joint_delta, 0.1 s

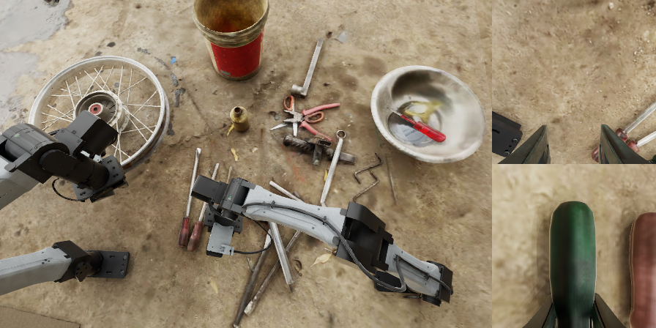R joints 71 149 127 -57 -30 -102, 99 95 7, -41 32 -85, 14 95 29, 23. L joints -28 79 68 -80 0 -63, 193 337 143, -2 0 -100, 57 -82 -1, 35. Camera 72 -3 722, 32 3 -95, 4 -100 -2

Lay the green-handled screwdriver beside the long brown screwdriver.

R499487496486501498512 L500500500500500500501
